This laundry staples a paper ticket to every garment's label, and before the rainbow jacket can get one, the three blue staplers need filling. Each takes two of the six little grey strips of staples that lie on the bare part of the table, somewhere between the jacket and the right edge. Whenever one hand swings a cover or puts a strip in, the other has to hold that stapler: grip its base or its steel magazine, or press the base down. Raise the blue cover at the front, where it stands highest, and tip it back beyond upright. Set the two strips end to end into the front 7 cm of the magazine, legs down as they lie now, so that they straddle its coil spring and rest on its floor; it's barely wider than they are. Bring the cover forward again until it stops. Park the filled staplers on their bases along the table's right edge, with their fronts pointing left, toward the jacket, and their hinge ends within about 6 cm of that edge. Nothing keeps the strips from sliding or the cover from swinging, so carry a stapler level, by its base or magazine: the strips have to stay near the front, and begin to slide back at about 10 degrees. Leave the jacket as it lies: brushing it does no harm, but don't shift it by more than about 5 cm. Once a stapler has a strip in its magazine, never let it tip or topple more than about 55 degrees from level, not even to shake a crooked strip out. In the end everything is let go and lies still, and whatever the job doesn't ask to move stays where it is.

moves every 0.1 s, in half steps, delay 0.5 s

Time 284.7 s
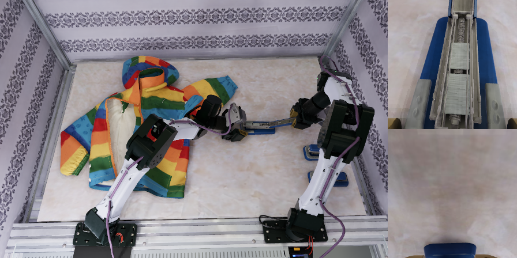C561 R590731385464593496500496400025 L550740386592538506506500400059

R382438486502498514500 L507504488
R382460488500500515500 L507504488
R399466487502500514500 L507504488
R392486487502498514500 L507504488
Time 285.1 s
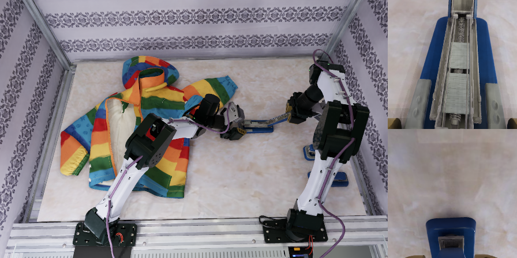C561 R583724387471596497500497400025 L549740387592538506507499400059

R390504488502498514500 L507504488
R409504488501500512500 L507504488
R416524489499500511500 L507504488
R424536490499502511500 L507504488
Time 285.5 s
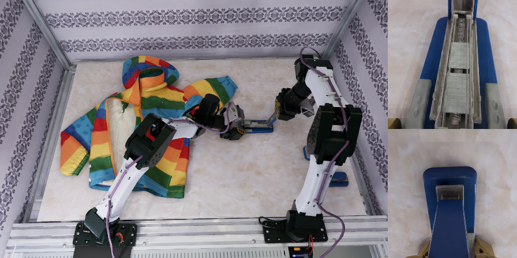C561 R571720387471596497500497400026 L549740387592538506507499400059

R437532491498502509500 L507504490
R450538493498502507500 L507504490
R463540494498502507500 L507506490
R467546495498500507500 L506506490494500502490
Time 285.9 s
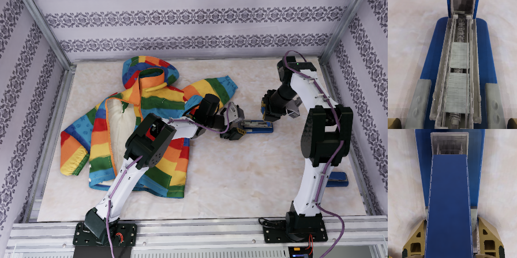C561 R560722387469595498502499400025 L549740387592538506506500400059

R471544494 L506506490494500502490
R479544493 L506506490494500502490
R484540494 L506506490492498502490
R488538493 L506506492494498502490
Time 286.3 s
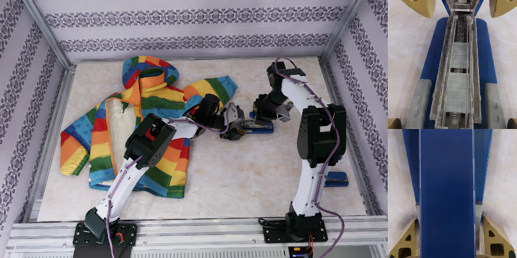C561 R554728386467594499501499400025 L549740387592538505505502400059

R491536492 L506506492494498502490
R494536493 L506504492
R496536493 L506504492
R496536493 L506504492
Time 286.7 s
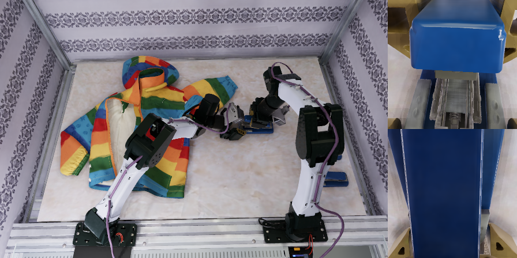C561 R552733386464593500500500400025 L549740386592538505505501400059

R498530492 L506504492
R497528490 L506504492
R499528488496498495500 L506504492
R499528488496498495500 L506504492
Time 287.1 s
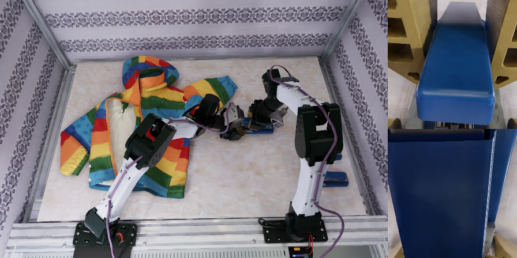C561 R551736387463593500500499400025 L549740386592538505505500400059

R499528488495498495500 L506504492
R499528488495498495500 L506504492
R499528488495498495500 L506504492
R499528488495498495500 L506504492
R499528488495498495500 L506504492
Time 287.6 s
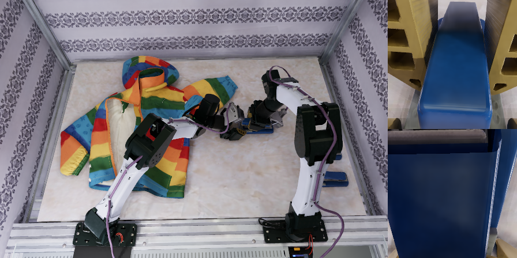C561 R551736387463593500500500400025 L549740386592538505505500400059

R500514492495498495525 L506504492
R501502496495498495525 L506504492
R516490498496496485540 L506504492
R529476500499496475531 L506504492
R544466502500494465519 L506504492498500501527
R553466497501494458500 L506504492498500501527
R550478494499494452500 L483490499498504501518
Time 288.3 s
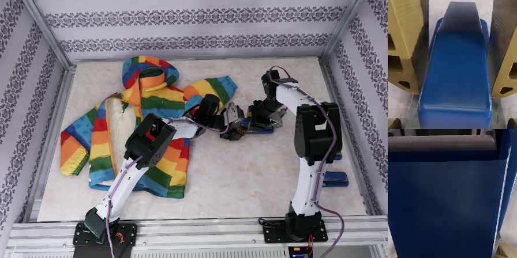C561 R551738387463593499500499400049 L549740386592538505506500400059

R545492491498494449500 L457476510499506502500
R535508492499496452500 L432460511499506502500
R527522494499498459500 L416444511498506501500
R524520497499500469500 L426442517
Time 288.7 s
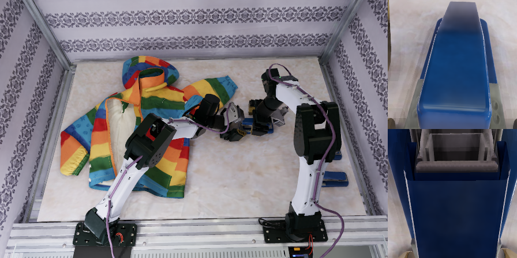C561 R555736388472596499501499400079 L549740386592538505505499400084

R522528498498502478500 L433420521
R516532499499502484500 L440398521504500493500
R512528499501502487500 L452398520506498492500
R510520497501502487500 L465380524511500488500
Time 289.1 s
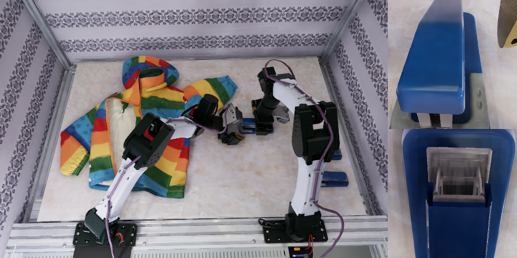C561 R559737387490599499504499400079 L544740384591541500501499400084

R508508500501502489500 L480362526516500483500
R508506500501502489500 L492364529519500480500
R508506500501502489500 L499366534524500476500
R508506500501502489500 L503374539526500476500
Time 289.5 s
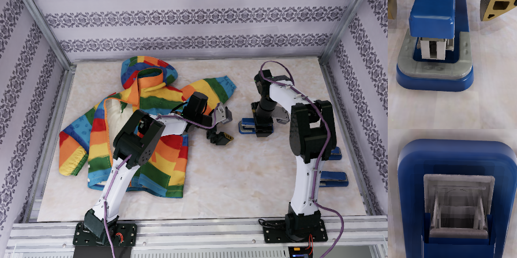C561 R560741387495600497504497400079 L534739382589546497502491400084

R508506500501502489500 L503382539526502476500
R508504500501502489500 L505384538526502476500
R508500500501502489500 L505382540528502475500
R508500500501502489461 L507386538526502476500
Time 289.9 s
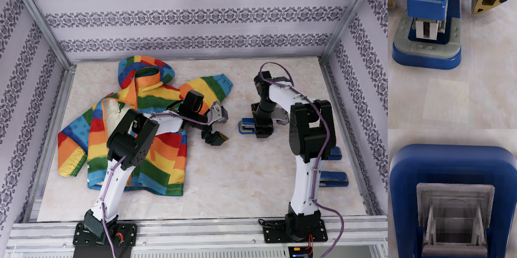C561 R560741387495600497504497400079 L531737381587548496503487401084

R508502500501502489461 L511402532525502478500
R508500500501502489478 L515428523520502484500
R508500500501502489485 L516460514516502489500
R508500500501502489485 L510488506507500496500
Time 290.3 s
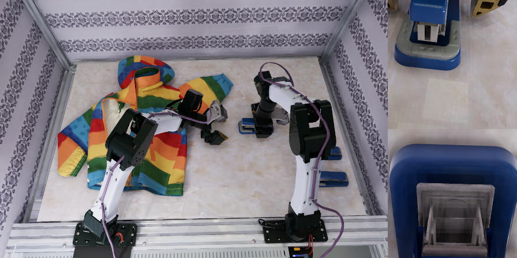C561 R560741387495600497504497400079 L530734381588548496503487401084

R508500500502502491485 L506502500
R508500500502502491490 L502506501
R508500500502502491490 L500506500
R508478500502502491490 L500508500
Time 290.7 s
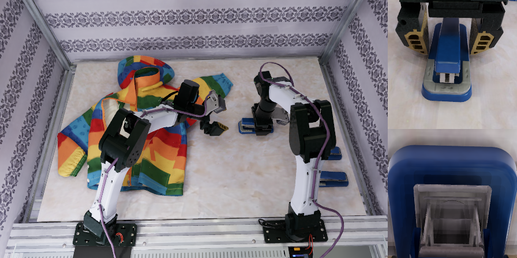C561 R560741387496600497504497400056 L530722385592540500502497400084

R508454500502502491490 L500508500
R530446498502502491490 L500508500
R555438497502502493490 L500508500
R578442496 L500506500
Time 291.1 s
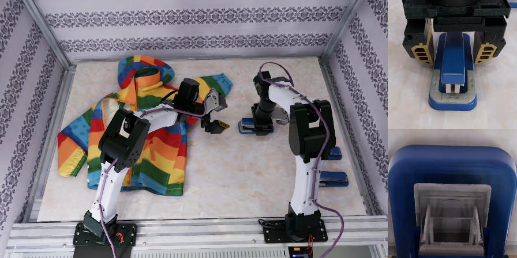C561 R560741387496600497504497400056 L531721386592539501502498400084

R597442497 L500506500
R589444498506500498490 L500508500
R585444492506496498490 L500506500
R582446487506494498490 L500506500
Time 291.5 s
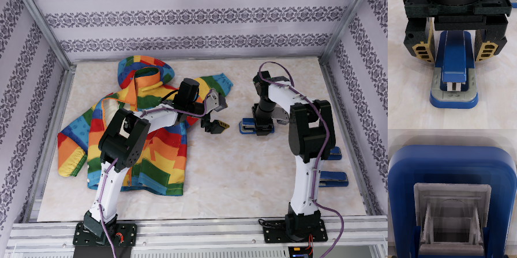C561 R562741386499600496504496400056 L531721386592539501502498400084

R571446486506492498490 L500506500
R577448484506492498490 L500506500
R584448487506494498490 L500506500
R575450485506494498490 L499504498
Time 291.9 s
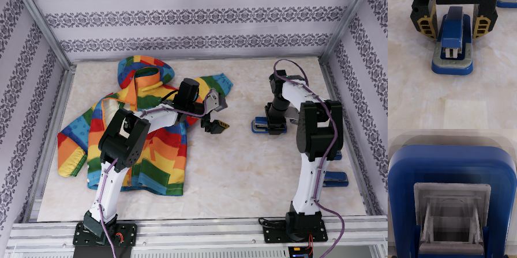C561 R577740387499600495499495400056 L531721386592539501502498400084

R579450486506494498490 L499504498
R582450487506492498490 L499504498
R571450488506492498490 L499504498
R579450492506494498490 L499504498
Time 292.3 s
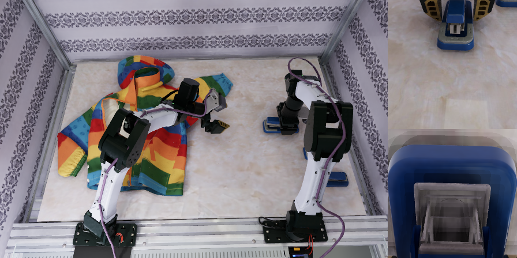C561 R588740386499600495500495400056 L531721386592539501502499400084

R582450495506492498490 L500504500
R575450501506492498490 L500504500
R573460500506494498490 L500504500
R561474495502494499490 L500504500
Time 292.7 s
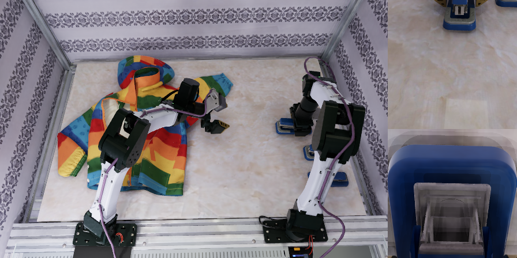C561 R600740384499600495499495400056 L531721386592539501502499400084

R552484492498492501490 L500504500
R542484494498494501490
R529488498500494500490
R516490499
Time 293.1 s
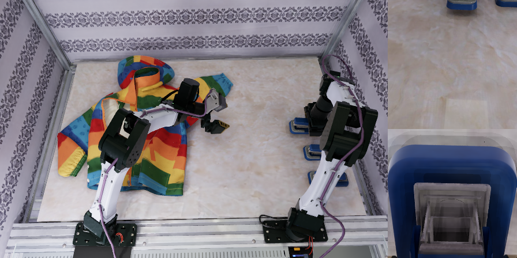C561 R612736384500600499499499400056 L531721386592539501502499400084

R509494502
R509500502
R509502502
R509506502
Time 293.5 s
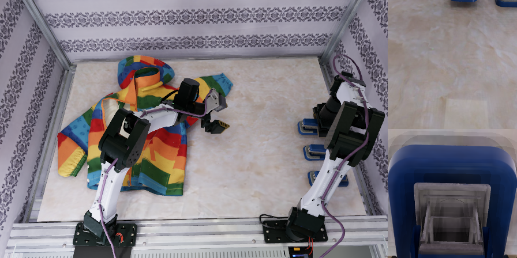C561 R618738382499600497500497400056 L531721386592539501502499400084

R509508502
R509508502
R509502502
R508498500
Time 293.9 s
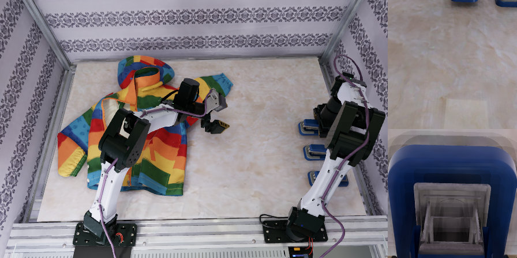C561 R618738383499600497501497400056 L531721386592539501502498400084

R508494500
R508492500
R508492500
R508492500
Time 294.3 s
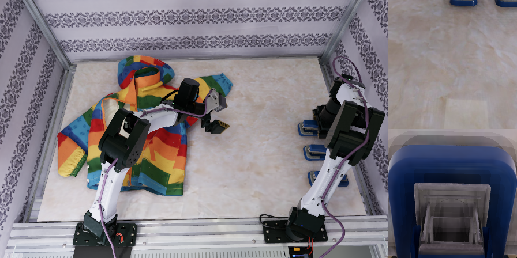C561 R618741383499600497501497400056 L531721386592539501502498400084

R508492500
R506492500
R504492501
R502492501
R501492502
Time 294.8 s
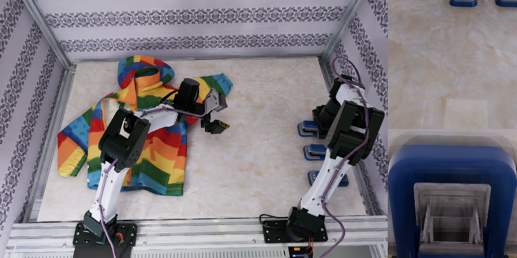C561 R619741383499600497501497400056 L531721386592539501502498400084

R501492502
R501492502
R501492502
R501492502
